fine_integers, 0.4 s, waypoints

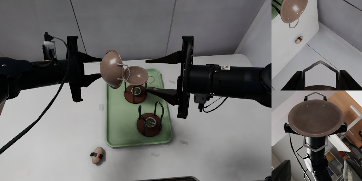R 235 -30 389, 38 89 -27, -66 5 -75, 56. L 339 102 310, 49 -73 -47, 65 -5 76, 37. Camera -10 24 699, 56 -4 -83, -8 -100 0
23549,-3010,38865,-15827,9494,1914,5624,33914,10249,31049,17463,11006,348,3717

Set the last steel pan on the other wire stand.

26144,2385,37137,-15860,9386,1938,5760,33914,10249,31049,17463,11006,348,1515
